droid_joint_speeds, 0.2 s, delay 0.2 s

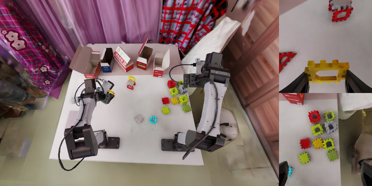R joints -12 78 98 -84 -5 -11, 278 -272 294, 44 1 -90, 2 -100 0, 98. L joints 11 68 40 -33 27 36, 287 209 105, 53 -36 -77, -53 -84 3, 50. Camera -140 3 944, 47 1 -88, 4 -100 0

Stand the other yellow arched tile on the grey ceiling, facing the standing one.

[0.00, 0.00, 0.00, 0.00, 0.00, 0.00, 0.00, -0.53, 0.08, -0.52, 1.51, -0.44, -0.72, 0.53]
